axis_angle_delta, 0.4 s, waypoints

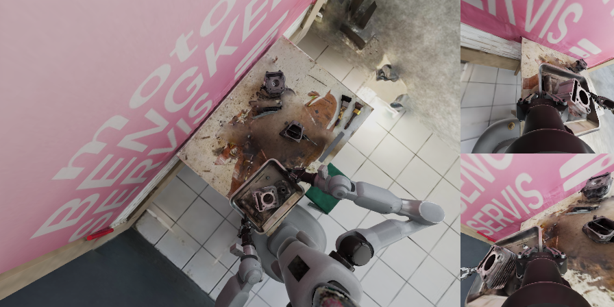R 385 -289 194, 72 30 -63, -7 -87 -49, 12. L 375 8 198, 45 -45 -77, -7 -88 48, 12. Camera 578 -99 1499, 5 -6 -100, -75 -67 1

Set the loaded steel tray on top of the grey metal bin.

right position: 0.0 0.0 -0.6; rotation: -0.90 0.15 0.41 0.6; gripper: 0.0
left position: -0.1 0.0 -0.7; rotation: 0.66 0.61 -0.44 0.2; gripper: 0.0
